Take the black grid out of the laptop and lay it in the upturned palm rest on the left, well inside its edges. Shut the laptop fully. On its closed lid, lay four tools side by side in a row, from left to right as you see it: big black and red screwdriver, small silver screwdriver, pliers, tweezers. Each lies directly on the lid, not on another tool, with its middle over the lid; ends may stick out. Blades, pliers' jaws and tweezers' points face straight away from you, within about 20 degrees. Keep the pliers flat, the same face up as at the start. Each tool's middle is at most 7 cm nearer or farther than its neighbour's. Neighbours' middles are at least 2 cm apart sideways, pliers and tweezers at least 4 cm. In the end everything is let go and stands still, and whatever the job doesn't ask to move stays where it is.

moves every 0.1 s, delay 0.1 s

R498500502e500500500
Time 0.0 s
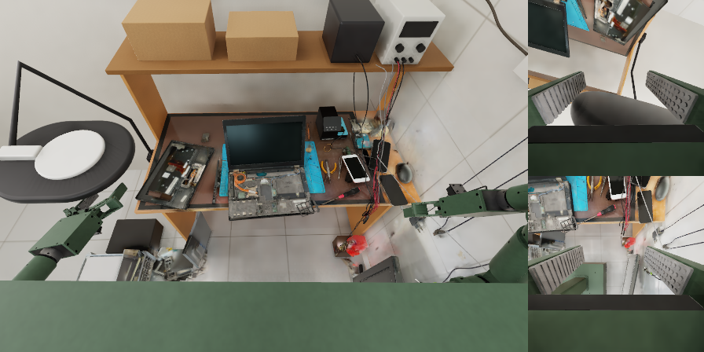C556 R603646316498595532600502501087e611633267 L388644336501535594404527490087e317587245 E500556

R492502509500498500500e500499501
R485505517501497500500e500499501
R477508524501496500500e499499502
R470512528500495500500e499498504
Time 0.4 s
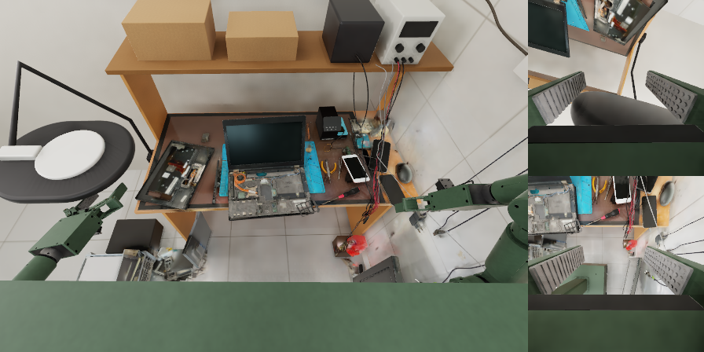C556 R597648322496595532600502505087e611633268 L388644336501535594404527490087e317587245 E500556

R464516531500494500500e499498504
R460521533501493500500e498498504
R456527533501493500500e498498503
R454534530500494500500e498498504
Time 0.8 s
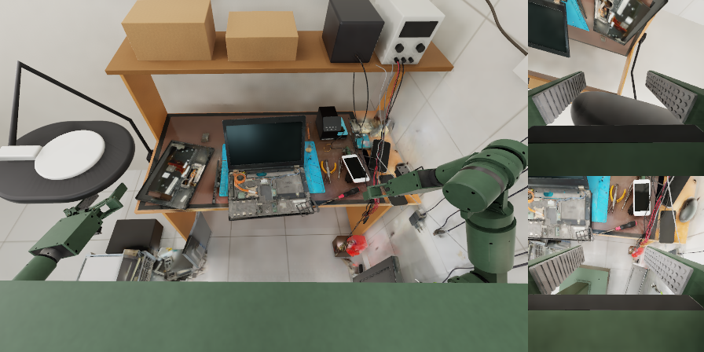C556 R580656337492594533599503515087e610632269 L388644336501535594404527490087e317587245 E500556

R454539527500494500500e498497504
R455544524500493500500e497498504
R459547520501494499500e497498504
R463549516501495499500e497498504
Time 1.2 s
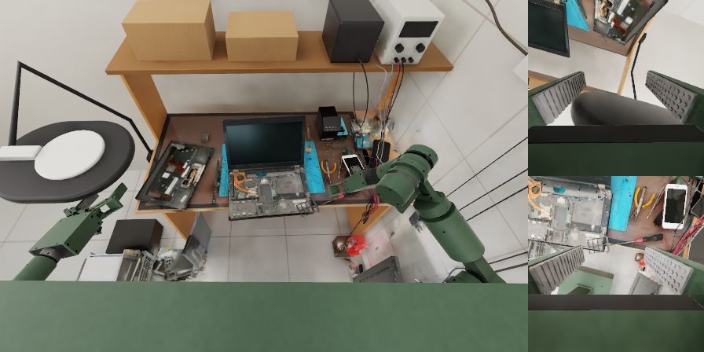C556 R559674349489594533597503525087e609631271 L388644336501535594404527490087e317587245 E500556

R469550512500495499500e497498504
R475548509501495499500e497498503
R481545508501496499500e497498502
R487542505501497499500e497498503
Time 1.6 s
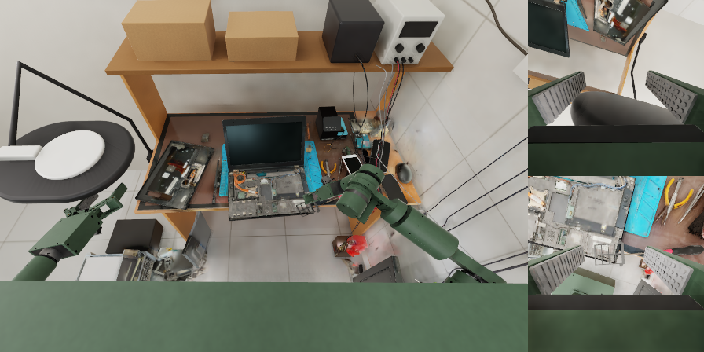C556 R545696355487593534595502533087e608630272 L388644336501535594404527490087e317587245 E500556

R490535504501497499500e498499502
R495528502501498499500e498499502
R497520502501498499500e499499501
R499512501e499499501
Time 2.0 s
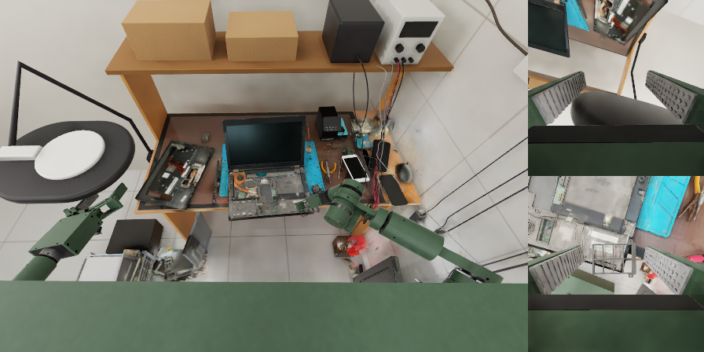C556 R541710356486593535593500536087e607630273 L388644336501535594404527490087e317587245 E500556

R499503501e500500500
hold
hold
hold
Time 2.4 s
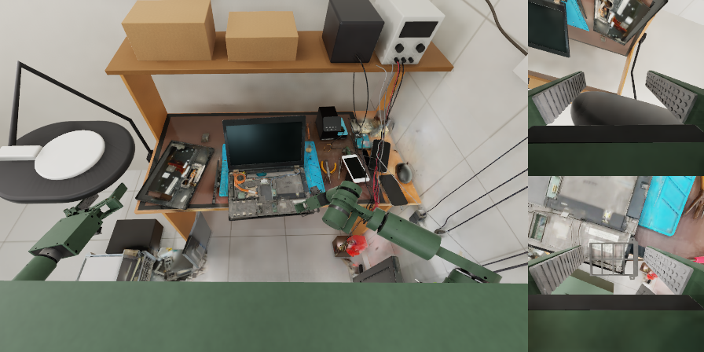C556 R541712357487593535593500537087e606630274 L388644336501535594404527490087e317587245 E500556

hold
R500501500
R500502499
R500502499
R500502500
R500502500
R500503499
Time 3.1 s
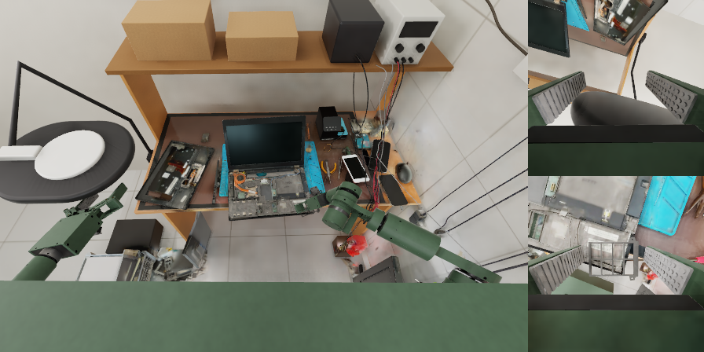C556 R541713357487593535593500537087e606630273 L388644336501535594404527490087e317587245 E500556

R500503499500499500500
R500502499
R500502499
R500503500
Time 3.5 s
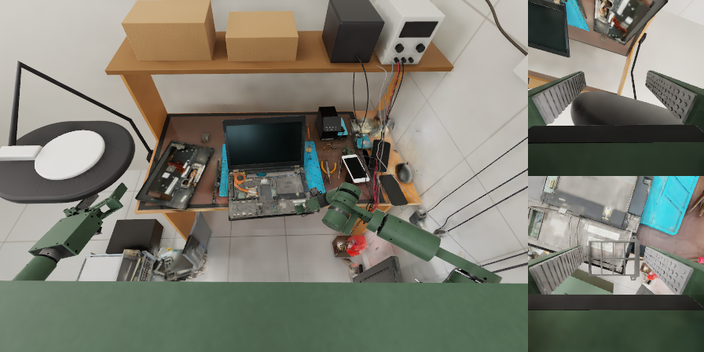C556 R541714356486593534593500538087e606630273 L388644336501535594404527490087e317587245 E500556

R500502500
R500501499
R500502500
hold
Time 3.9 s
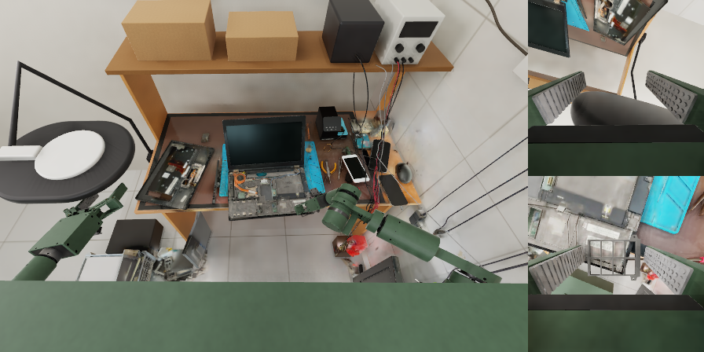C556 R541715356486593534593500538087e606630273 L388644336501535594404527490087e317587245 E500556

hold
R500501500
R500502500
hold
R500501499
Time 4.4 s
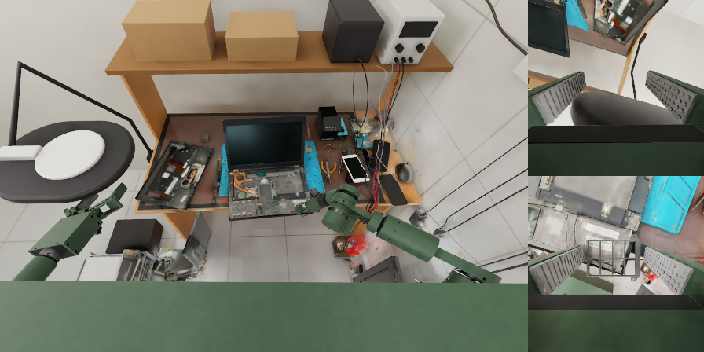C556 R541715356486593534593500538087e606630273 L388644336501535594404527490087e317587245 E500556

R500501499
R500502500
hold
R500500500
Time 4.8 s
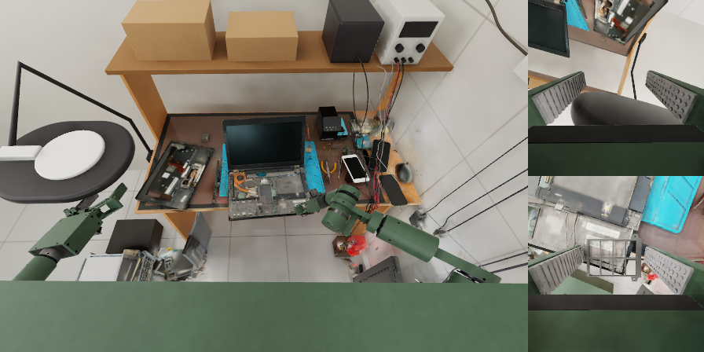C556 R541716356486593535593500538087e606630273 L388644336501535594404527490087e317587245 E500556

hold
R500499500
R501499500
hold
hold
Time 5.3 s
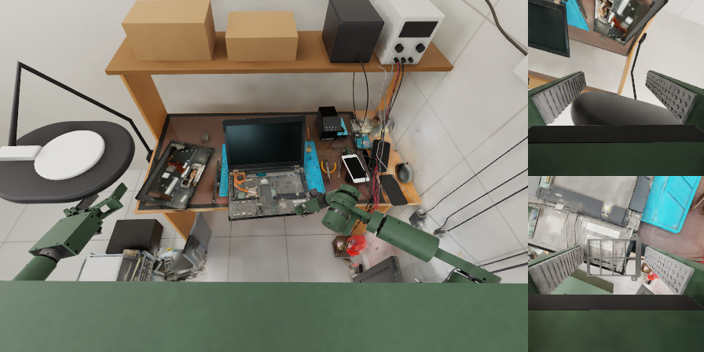C556 R541715356486593534593500538087e606630273 L388644336501535594404527490087e317587245 E500556

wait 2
R500498500
R500497500
R500498500500499500488
R500499500500499500488
R500500500500500500492
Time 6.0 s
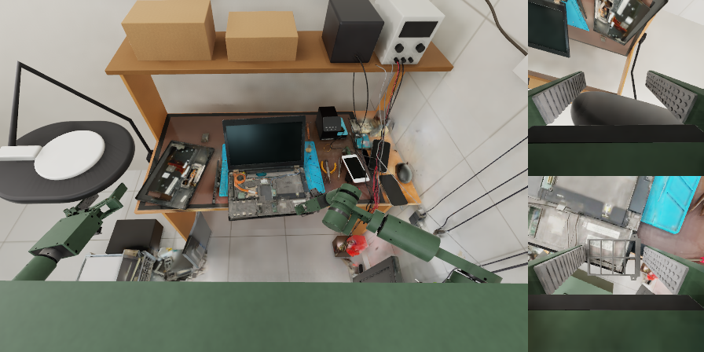C556 R541715356486593534592500539081e607630273 L388644336501535594404527490087e317587245 E500556

hold
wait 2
R500494500
R500488500
R496473516500496500500
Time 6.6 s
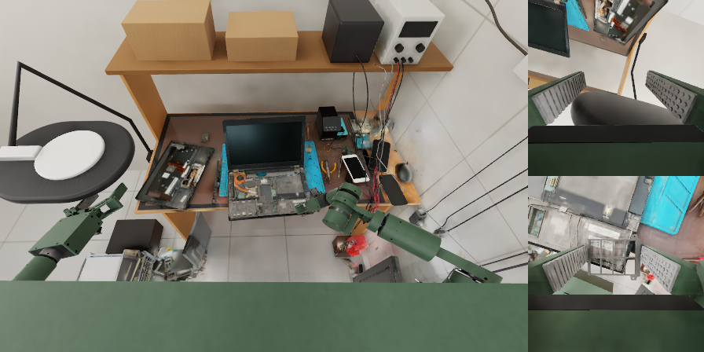C556 R541713356486593534592499539079e607629274 L388644336501535594404527490087e317587245 E500556

R491460531500491500500
R494475521501495501500
R499494506e504495506
Re504497504
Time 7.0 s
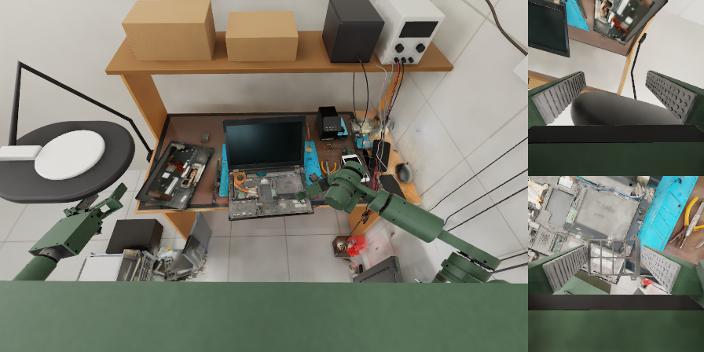C556 R539702364483593533589500546079e606625281 L388644336501535594404527490087e317587245 E500556

hold
hold
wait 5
L501521482494500500500e500503494
L502557446483500500500e501509481
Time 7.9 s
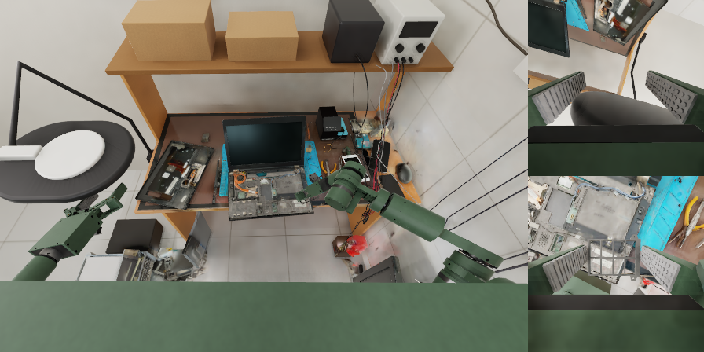C556 R539702364483593533589500545079e607624282 L388646335501537593404527490087e317587244 E500556

L501559439482500500500e501508478
L500527470491500500500e501504489
L500505494
hold
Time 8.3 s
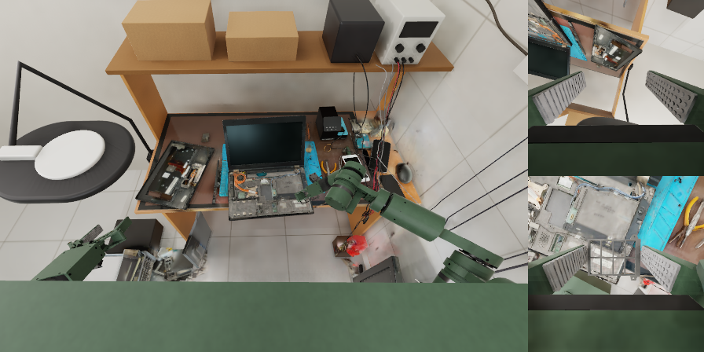C556 R539702364483593533589500545079e607624282 L388663318500553585404525485087e318590238 E500556

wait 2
B502505505
B504509510
B506514515
B507517518
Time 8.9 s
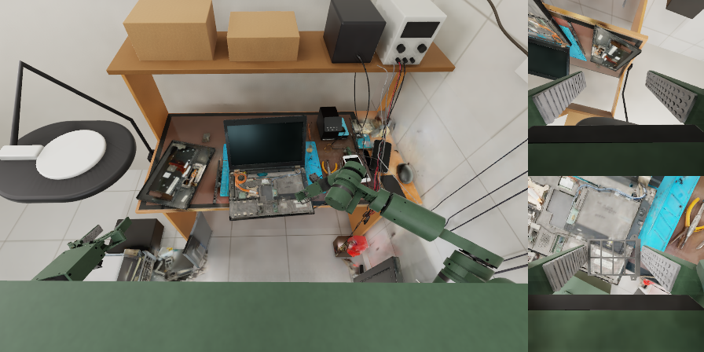C556 R538702364483593533589500546079e606624282 L387663317500553585404525485087e317590238 E500556

B508518520
B508518521
B508517521
B508517521
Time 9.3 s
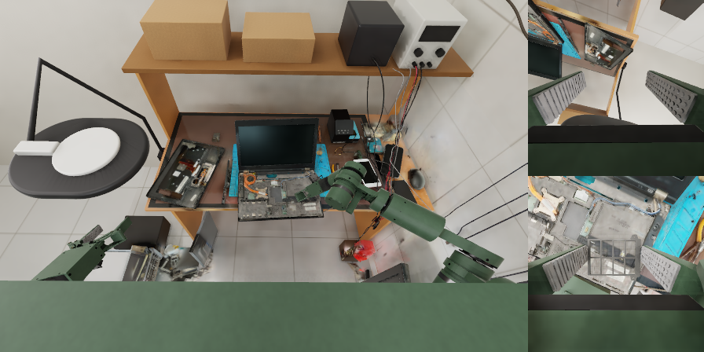C557 R543697361483593534590500545079e611619278 L392657316501553585404525486087e321584238 E500556

B508517521
B508517521
B508518521
B508518521
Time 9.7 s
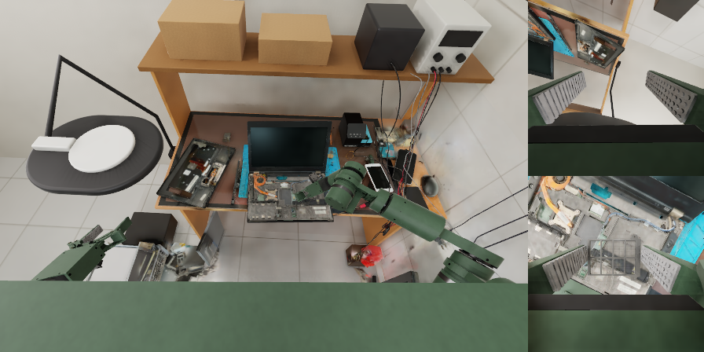C556 R542701363483593533589500546079e610623281 L391661317500553585404525485087e321588238 E500556

B508518521
B509517521
B509517521
B509517521
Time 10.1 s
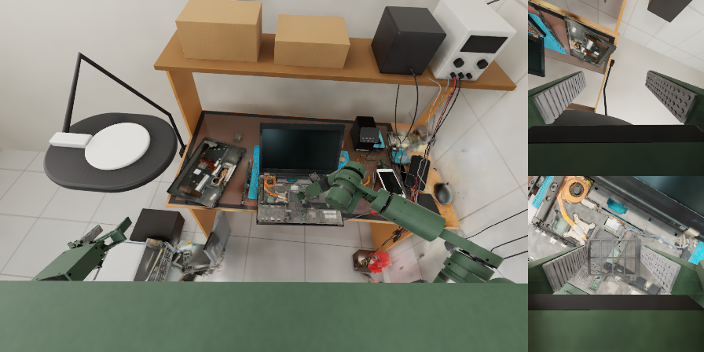C555 R543699364483593533589500546079e611621282 L392659317500553585404525485087e322586238 E500556

B508517521
B508518521
B508518520
B508518520
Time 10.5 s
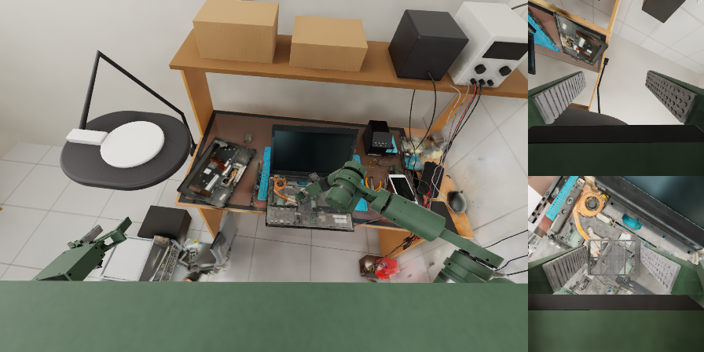C556 R540701364483593533589500545079e608623282 L389662318501553585404525485087e319589239 E500556

B508517521
B508517521
B508517521
B508517521
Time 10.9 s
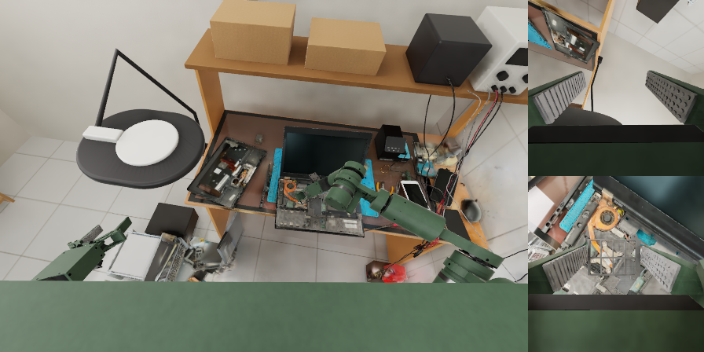C556 R540701363483593534590500544079e608623280 L389661318501553585404525486087e318588240 E500556

B509517521
B509517521
B509517521
B508517521
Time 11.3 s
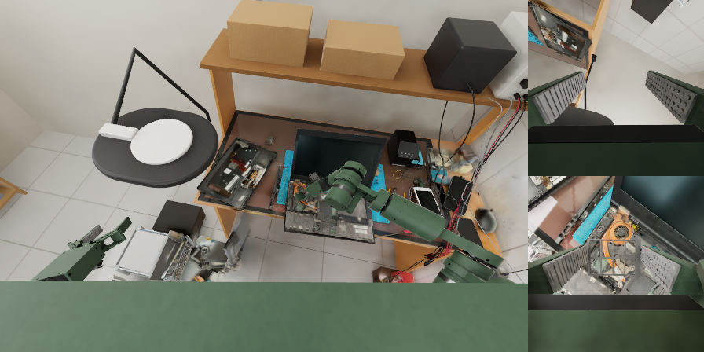C556 R540701363483593533589500545079e609623281 L389662317501553585404525485087e319589238 E500556

B508518521
B508518521
B508518521
B509517521
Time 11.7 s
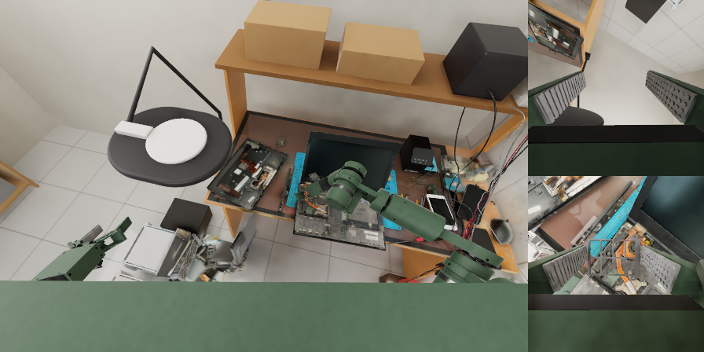C556 R538698363483593533588500547079e608620282 L388659314499553585405525483087e319586234 E500556

B511513521
B514508521
B516505521
B517503520
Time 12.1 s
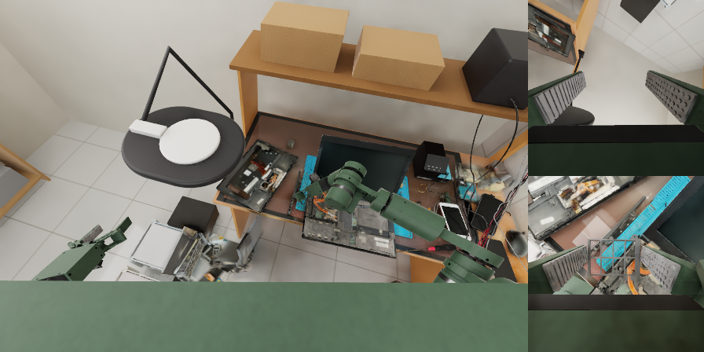C557 R538703362483593534589500545079e606625279 L387664317501553585404525486087e316591239 E500556

B517502520
B517502521
B517502521
B518502521
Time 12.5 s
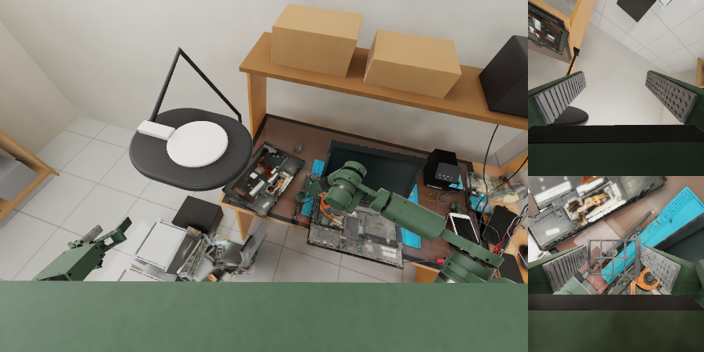C556 R543700364483593533589500545079e611622281 L392661319501553585404525486087e321588240 E500556

B518502521
B518502521
B518502521
B517502521
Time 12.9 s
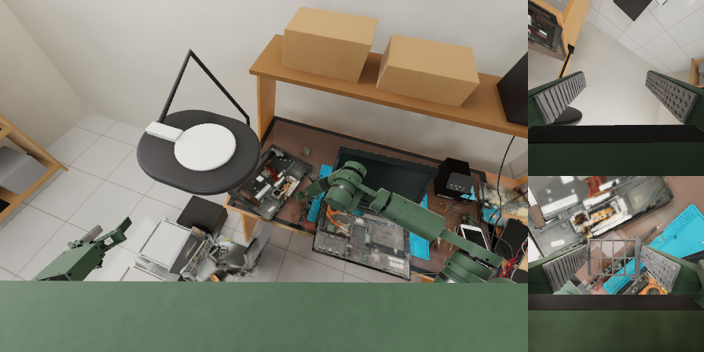C556 R542701365483593533589500546079e611623284 L391661318500553585404525484087e322588238 E500556

B517502521
B517502521
B518502521
B518502521
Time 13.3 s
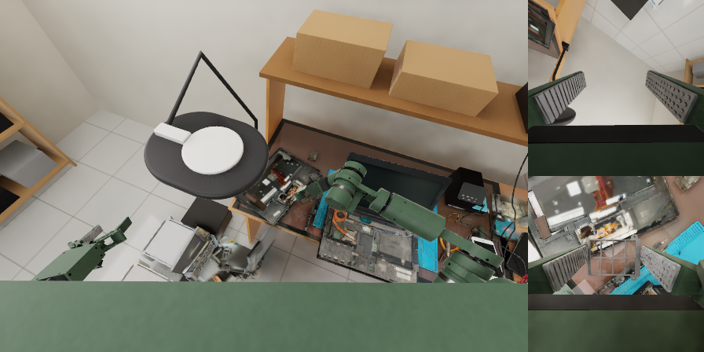C557 R544702362483593533589500545079e612624280 L393662316501553585404525485087e323589237 E500556

B518502521
B518502521
B518502521
B518502521
